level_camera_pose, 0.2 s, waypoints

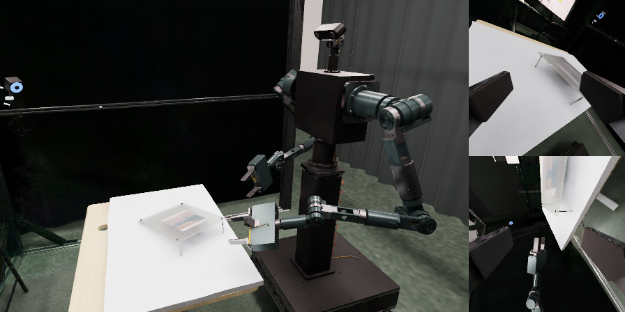R 57 592 1222, -59 27 -76, 28 95 11, 80. L 0 607 911, -91 32 27, 9 -47 88, 80. Base. Camera 738, 0 34 94, 100 0 0
R514648556441527424528595511080 L500652478409532527509453588080 B500500500

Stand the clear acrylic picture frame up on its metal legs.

R514648555441527424528595511080 B510500500
